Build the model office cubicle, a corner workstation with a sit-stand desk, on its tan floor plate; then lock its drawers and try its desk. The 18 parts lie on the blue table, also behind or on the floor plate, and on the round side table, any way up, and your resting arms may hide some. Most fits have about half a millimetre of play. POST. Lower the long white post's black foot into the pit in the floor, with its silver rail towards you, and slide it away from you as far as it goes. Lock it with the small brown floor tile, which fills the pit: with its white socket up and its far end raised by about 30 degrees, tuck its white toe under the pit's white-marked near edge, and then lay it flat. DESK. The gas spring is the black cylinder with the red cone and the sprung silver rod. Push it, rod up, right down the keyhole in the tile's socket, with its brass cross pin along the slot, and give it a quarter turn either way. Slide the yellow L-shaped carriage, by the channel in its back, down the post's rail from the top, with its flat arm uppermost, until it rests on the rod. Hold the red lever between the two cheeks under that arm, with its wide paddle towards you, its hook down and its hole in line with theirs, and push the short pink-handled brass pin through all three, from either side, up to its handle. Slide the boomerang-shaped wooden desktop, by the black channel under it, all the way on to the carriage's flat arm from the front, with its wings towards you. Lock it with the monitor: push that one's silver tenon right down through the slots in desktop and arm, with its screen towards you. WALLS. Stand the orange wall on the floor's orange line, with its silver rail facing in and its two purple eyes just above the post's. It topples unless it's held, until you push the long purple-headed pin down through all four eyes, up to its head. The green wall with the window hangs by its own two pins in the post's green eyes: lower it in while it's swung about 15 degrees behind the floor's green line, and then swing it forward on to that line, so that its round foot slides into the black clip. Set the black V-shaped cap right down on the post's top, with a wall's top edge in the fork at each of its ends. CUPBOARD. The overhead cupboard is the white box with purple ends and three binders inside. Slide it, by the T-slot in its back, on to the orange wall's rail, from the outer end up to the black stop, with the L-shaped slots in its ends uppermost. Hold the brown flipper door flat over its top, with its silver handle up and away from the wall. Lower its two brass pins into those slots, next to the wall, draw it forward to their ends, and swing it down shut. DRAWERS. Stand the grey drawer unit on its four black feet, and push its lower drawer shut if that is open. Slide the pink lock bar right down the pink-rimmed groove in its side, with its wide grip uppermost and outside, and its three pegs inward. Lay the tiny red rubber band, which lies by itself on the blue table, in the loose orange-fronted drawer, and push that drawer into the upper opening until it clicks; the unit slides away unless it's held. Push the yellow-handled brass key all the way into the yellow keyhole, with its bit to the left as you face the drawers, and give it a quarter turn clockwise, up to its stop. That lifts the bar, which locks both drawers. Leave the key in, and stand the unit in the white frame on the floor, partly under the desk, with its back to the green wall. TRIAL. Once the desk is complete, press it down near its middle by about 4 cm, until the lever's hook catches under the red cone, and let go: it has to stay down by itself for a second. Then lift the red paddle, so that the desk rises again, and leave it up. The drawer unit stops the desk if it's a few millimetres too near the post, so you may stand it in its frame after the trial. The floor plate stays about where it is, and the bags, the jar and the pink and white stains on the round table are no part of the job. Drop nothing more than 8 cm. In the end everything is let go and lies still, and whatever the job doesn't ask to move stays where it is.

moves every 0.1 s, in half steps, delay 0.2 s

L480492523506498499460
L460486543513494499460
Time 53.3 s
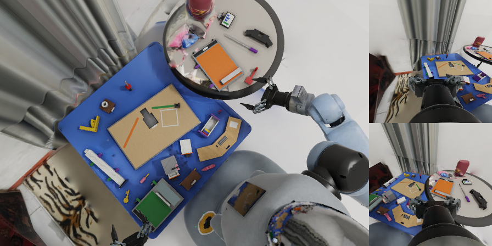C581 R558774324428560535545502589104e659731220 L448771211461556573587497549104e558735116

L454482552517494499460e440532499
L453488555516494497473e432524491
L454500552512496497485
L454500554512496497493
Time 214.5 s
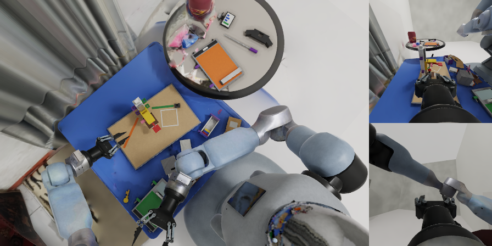C581 R471723189455471416412497548075e587761289 L444794285569549554561501421020e440712183

R544518456524482524500
R548526456523482522500
R547532463525482521500
R549534469525480521500
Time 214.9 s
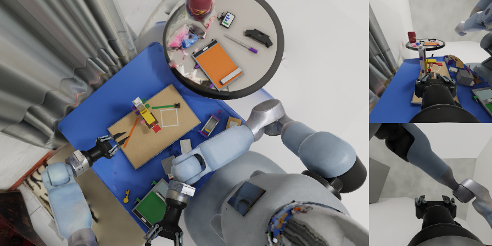C581 R481727178472483405409472532075e579758294 L444794285569549554561501421020e440712183

R548538476523480522500
R548544480523480522500
R547548487525480521500e470472527
R547550492525478521500e469472528
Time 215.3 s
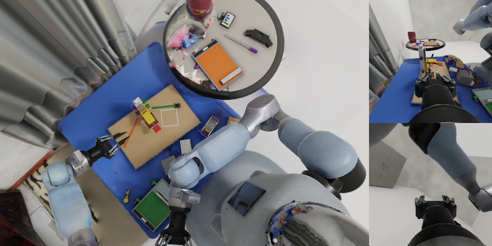C581 R491735172487497401412454513075e574754298 L444794285569549554561501421020e440712183

R547554498525478521500
R545558502524480520500
R542558509524480518500
R542558516524478518500 Le498492505
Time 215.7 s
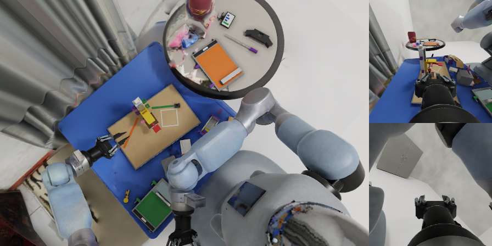C581 R501746171502515401420441490075e569749302 L444794285569549554561501421020e440712183

R526536512515486513500 Le497492508
R521536517514488511500
R530552526520484515500
R523540520516486510500
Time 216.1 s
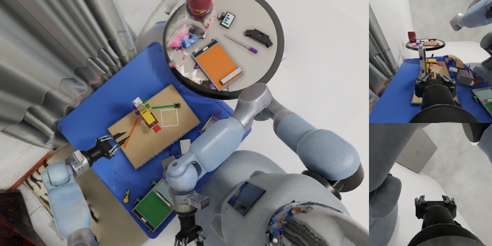C581 R508755173511527404428436474075e566746305 L444794285569549554561501421020e439711183

R522538523516486510500
R526550532519482513500
R521540528514486511500
R519540531516486510500
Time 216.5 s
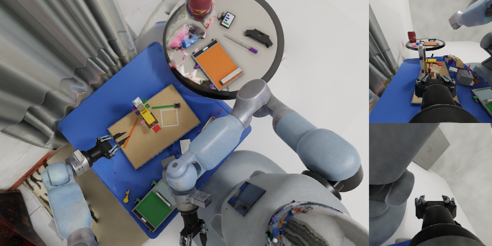C581 R513765178519542411439434456075e564743308 L444795285569549554561501421020e439710183

R521550541519484513500
R513530527512490508500
R506510508
hold
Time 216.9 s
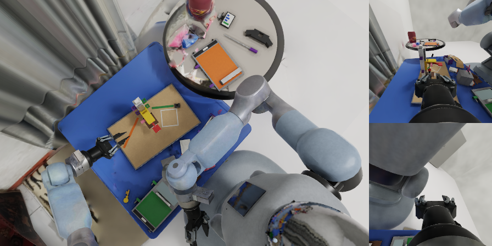C581 R517774185523553419449436443075e562740310 L444794285569549554561501421020e439710183

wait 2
R504512527509492509500
R507526554519482518500
R507532567524482518500
R509532567520484515500
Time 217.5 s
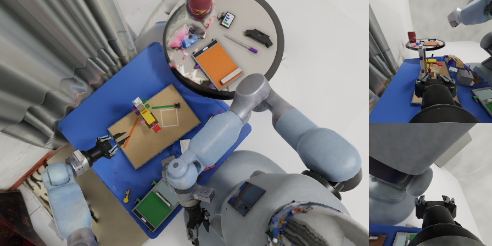C581 R518777189525559423454437437075e562738312 L444794285569549554561501421020e439710183

R508526556517486512500e494458529
R506526557516488510500e492454530
R507530563516486510500
R507534567516486510500
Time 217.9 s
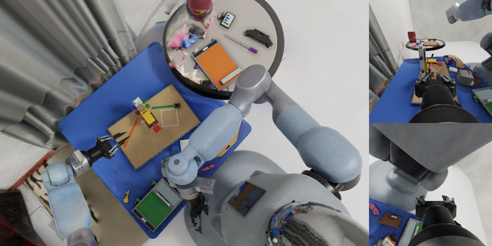C581 R520782200526570433467442426075e561732317 L444794285569549554561501421020e439710183

R508532565516486510500
R509532567516486510500e500452529
R508532565515486509500e495448528
R508532571517486508500
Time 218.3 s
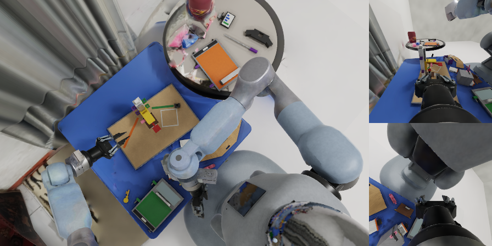C581 R521789214527580446481449416075e562725322 L444794285569549554561501421020e439710183

R509532568517488508500
R509532567517488508500
R509530564516486506500e493448519
R510530566516486506500e469406523
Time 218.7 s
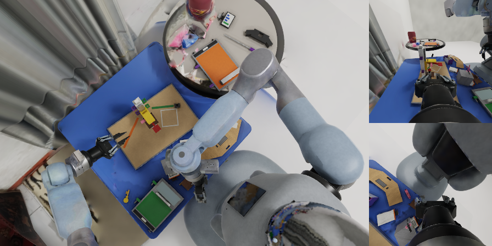C581 R523796228526587458492459409075e562717326 L444794285569549554561501421020e439710183

R508532571518486505500
R511532572518486505500
R510532570518486505500e468424502
R510530570520486504500e468434497
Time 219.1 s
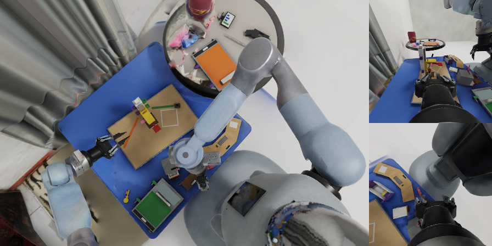C581 R525803241526592470502469405075e558703329 L444794285569549554561501421020e439710183

R509530568521484502500
R510528559518486501500
R505524550516488501500
R503516540512490503500e475468489
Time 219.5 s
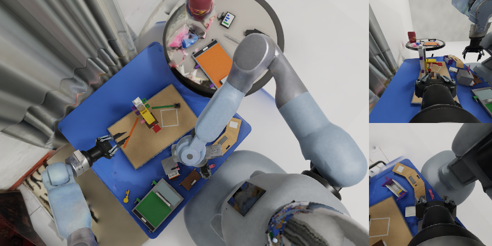C581 R527809254526595485513482403075e552692329 L444794285569549554561501421020e439710183

R503514531512492501500e469462486
R503510530512492501500
R503510525509494500500
R501508522509494500500e475478485
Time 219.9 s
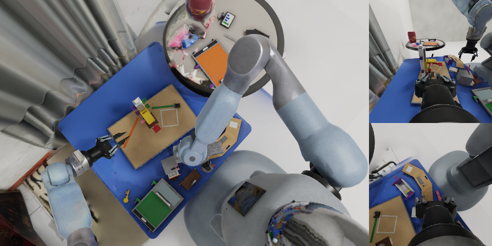C581 R527813262525597496519491402075e548687326 L444794285569549554561501421020e439710183

R500508515506496499500e472474482
R498506514506496499500
R499506518507496501500
R500504513505496502500 Le499494507
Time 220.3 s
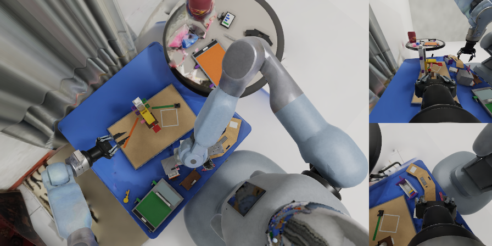C581 R528814265526597502523496403075e544684324 L444794285569549554561501421020e439710183

R501504513504496500500 Le499494507
R501504506e483484488
Re486484489
R498500505
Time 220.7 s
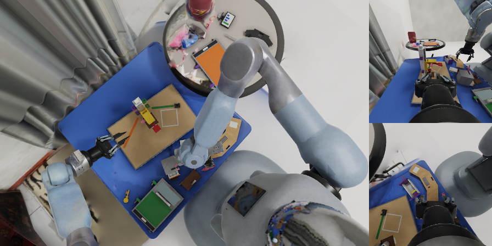C581 R528815267526597505525499403075e542684323 L444794285569549554561501421020e439710184

R498500505
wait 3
R503516503
R509530505502502499500
R512528503
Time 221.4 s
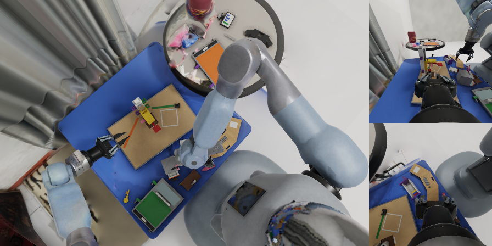C581 R528816268525597506526500403075e541682322 L444794285569549554561501421020e439710184

R507524501
R504522500
R508520498
R505514497
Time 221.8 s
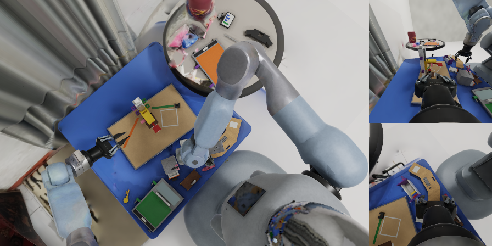C581 R529821269526596507525500403075e541686322 L444794285569549554561501421020e439710184

R505514497
R504510498
R504508498
R502510499e493502494
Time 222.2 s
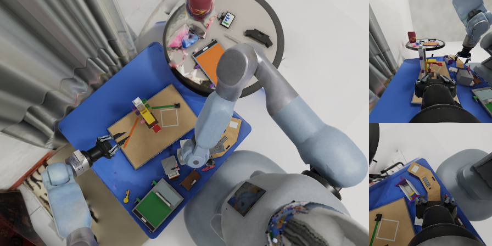C581 R530824269526596507525500403075e541688322 L444794285569549554561501421020e439710184

R504512498e492502493
R502508499500500500460
R500502500500500500460
R501502497500500500460
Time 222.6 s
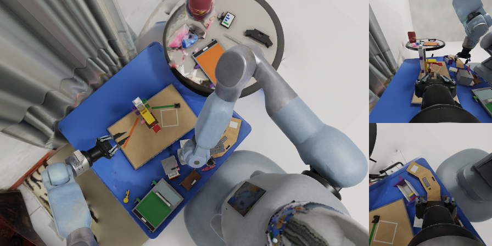C581 R531825269526596507525500403070e540689321 L444794285569549554561501421020e439710184

R501502497500500500460
R501502497500500500460
R501502497500500500460
hold
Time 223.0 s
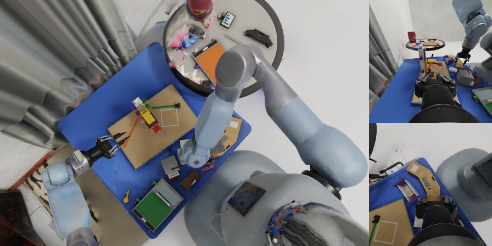C581 R531826269526596507524500403058e540688321 L444794285569549554561501421020e439709183

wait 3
R501480497 L530502493505502497500
R501458497 L560504486509502496500
R499450498 L571508478509504496500
R505464496496508495490 L573514482513502494500
R512476488491518491490 L575518490516500491500e514538458
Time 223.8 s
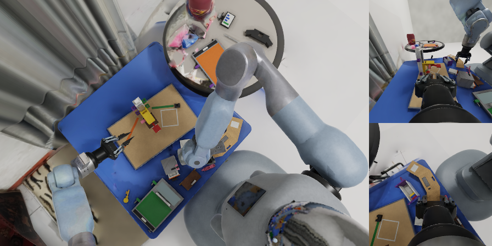C581 R531821269526596507524500403058e540685321 L450795284569546556561504421020e439710179

R509482491490520493490 L571524487513500490500e518546463
R507484490490522493490 L543536511516492486500
R510484489489526490490 L516552530517488485500
R505488491492520493490 L505554524510488489500
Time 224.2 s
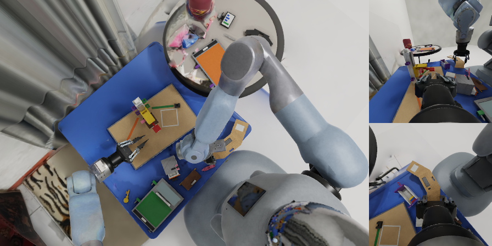C581 R533816267531595498512494401058e543682324 L463798283571535561562509422020e442717173

R503488497493518494490 L482550524504490489500e542572534
R505486491490522493490 L460546534504488489500e552576555
R504488494490522493490 L457546540504484489500
R503486492490526492490e515486509 L470534516500490496500
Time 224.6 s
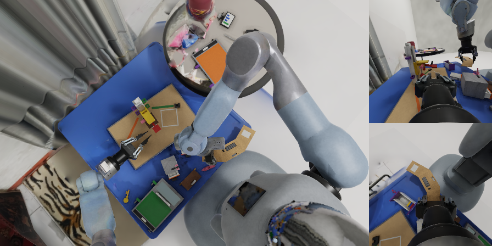C581 R535814264535593487496487401058e547681326 L464807289570524567567510427020e448729180

R504482489489532490490e518484511 L481516502
R501484497491534491490 L492504497
R500484496490536492490
R498484496490536492490
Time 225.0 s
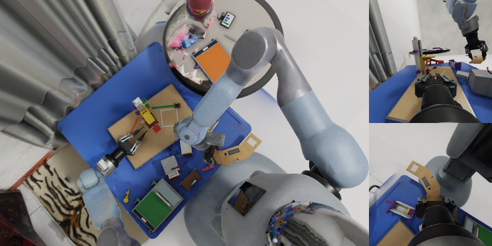C581 R536811262537589472475480405058e552680329 L459812293567521571571508430020e454737188

R497486499491536491490 Le507510497
R495486498492536493490 Le509512496
R495486498492536493490
R493484499492536493490
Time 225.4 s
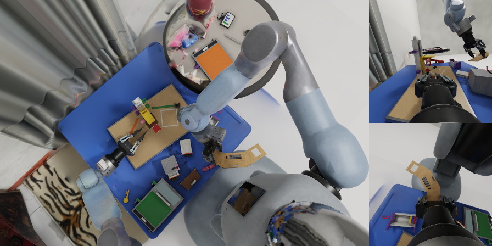C581 R536808261533584456450477417058e559679332 L459812292567521571571509430020e455737188

R492486502493536494490
R490486502495536494490 L504502498
R491484500495536494490
R489484501495536494490e558508515
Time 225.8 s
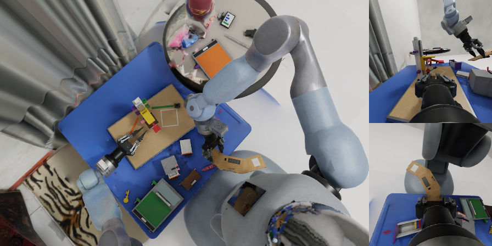C581 R535806261524580445428476435058e567678335 L459812293567521572572508431020e455738187

R488486503495538494490e565512516
R487486500496538495490
R485484500496536495490
R484482499496536495490 Le508510498
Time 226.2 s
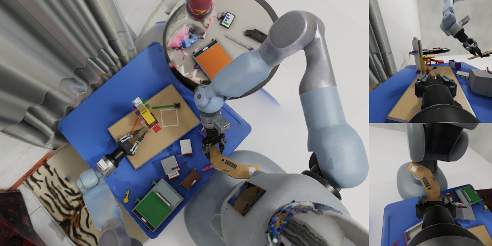C581 R532804262511578438412479457058e578679338 L459812293567521571571508431020e455738187

R482484499496536495490 Le508510498
R483484501497536495490e555506505 L497496503
R482484504497536495490e556508503
R480484505497536495490
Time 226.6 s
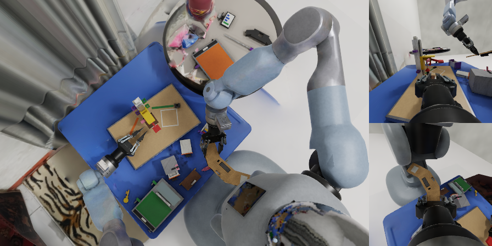C581 R528802263497577436403482483058e587679339 L459812292567521571572508431020e456739187

R478486506499536494490
R476486509500536496490
R476486509500536496490
R475486512502536495490
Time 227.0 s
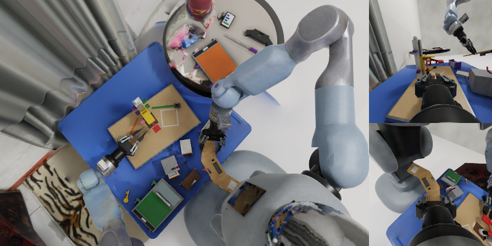C581 R524800266484577439401487510058e596679340 L459812292567521571572508431020e456739187

R472486511504536494490e540510497
R470486512504536494490e536514497
R471486509502536495490
R471486513502534495490
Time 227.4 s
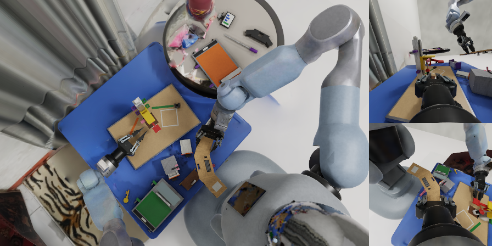C581 R520799269473580446406491533058e603680339 L459812292567521571572508431020e456739187

R471488513503534492490 Le508508498
R470490516503534492490 Le508510498
R470488516503534492490
R469490519505534491490
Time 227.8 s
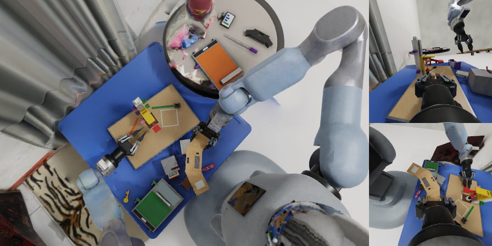C581 R514797274465583457418495557058e606681339 L459812292567522571571509430020e456740187

R466490518505534491490 L501502497
R466490518505534491490 L503504497
R465492520506532489490 L502502499
R465492520506532489490
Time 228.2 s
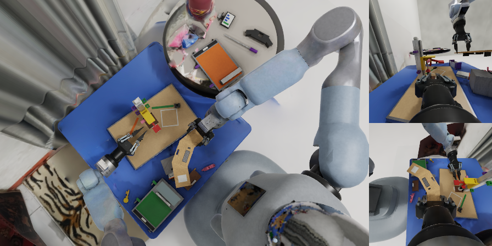C581 R508796279462587470436498577058e605683339 L459811293567521571572508431020e457740187

R462492526504534489490
R462494528504534489490e442486503
R460494532506532489490e426468501
R460494538507532486490
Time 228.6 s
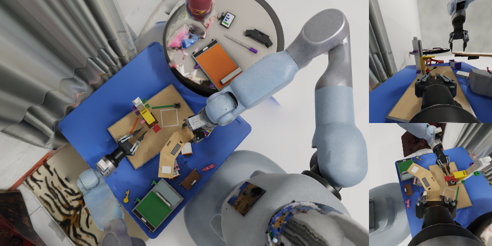C581 R502796284465593485460500592058e597686340 L459812293567521571572508431020e457740187

R463494539507530486490
R470494527504518494490e448468493
R476494524504508498490
R483498525
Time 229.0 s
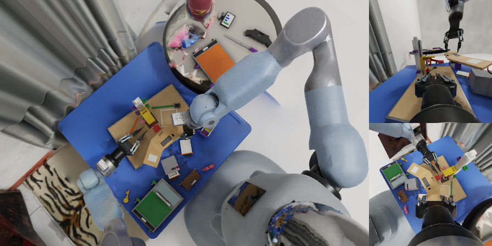C581 R495795290473596495481500598058e584681339 L459812293567521571572508431020e457740187

R481496522
R483496516500504500490e472456491
R484496514e464446488
R486494517
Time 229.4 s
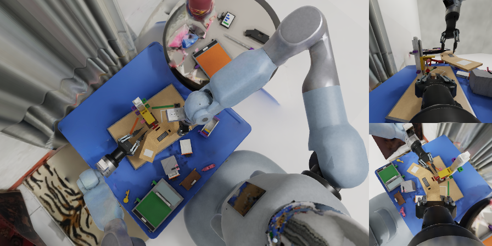C581 R493795294474597496484500599058e579677338 L459812293567521571572508431020e457740187

R490496516
R490496511500502500490e475464489 Le508508498
R490498511e467454485 Le508508498
R490496511 L499496503
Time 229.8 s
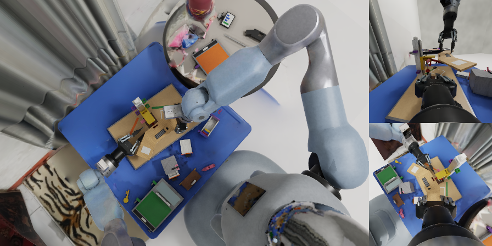C581 R491795296474597496485500599058e575671337 L459812292567522571571508430020e457740187

R494496507
R496496500
R496496500
R496496500
